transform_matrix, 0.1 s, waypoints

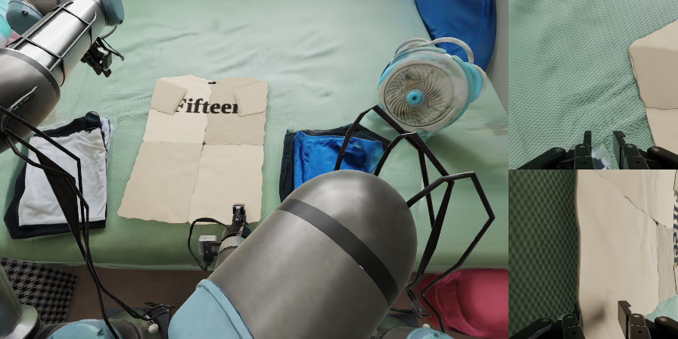R 322 52 39, 70 0 -71, 71 1 70, 42. L 742 500 160, 0 -1 -100, -30 -96 1, 27. Camera 79 0 814, 45 2 -89, 2 -100 -1
right matrix: -0.008 0.711 0.703 0.322 1.000 0.009 0.002 0.052 -0.005 0.703 -0.711 0.039; gripper: 0.042
left matrix: 0.955 -0.295 -0.002 0.742 -0.295 -0.955 -0.006 0.500 0.000 0.006 -1.000 0.160; gripper: 0.027

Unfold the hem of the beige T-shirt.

right matrix: -0.007 0.730 0.683 0.295 1.000 0.008 0.002 0.052 -0.004 0.683 -0.730 0.022
left matrix: 0.958 -0.288 -0.001 0.742 -0.288 -0.958 0.001 0.500 -0.001 -0.001 -1.000 0.160; gripper: 0.026
